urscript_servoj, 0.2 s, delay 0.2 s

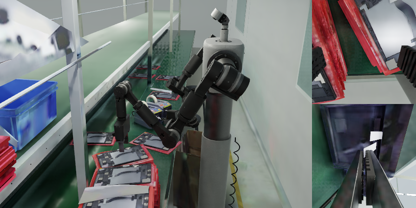R joints -56 98 -18 -79 -25 134 30, 362 -222 85, 79 -59 -18, 14 -11 98, 3. L joints -117 -98 97 -109 4 138 -7, 480 426 207, -3 -1 -100, -1 -100 1, 80. Camera 125 1767 930, 13 -93 -34, -99 -14 0
servoj([-0.9688, 1.7135, -0.3200, -1.3743, -0.4447, 2.3378, 0.5161]) # right
rq_move(247) # right
servoj([-2.0380, -1.7044, 1.6964, -1.9004, 0.0683, 2.4103, -0.1145]) # left
rq_move(0) # left

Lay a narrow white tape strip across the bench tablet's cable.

servoj([-0.9926, 1.7104, -0.2989, -1.3753, -0.4918, 2.3338, 0.4864]) # right
rq_move(255) # right
